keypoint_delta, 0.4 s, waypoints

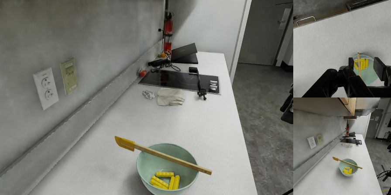R 273 189 308, -16 98 8, -53 -1 -85, 35. Camera 483, 1 46 89, 100 -2 0

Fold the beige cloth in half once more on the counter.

R456590639505498513517505496
